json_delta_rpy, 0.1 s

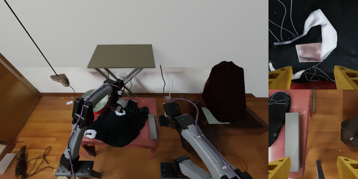R 246 -249 148, 49 2 -87, 5 -100 1, 61. L 404 94 66, -4 -2 -100, -93 36 3, 54. Camera -91 -66 830, 66 3 -75, 2 -100 -2

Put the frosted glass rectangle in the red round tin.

{"right": {"grip": 0.67}, "left": {"rotation": {"roll": -0.1, "pitch": 0.1, "yaw": 0.0}}}
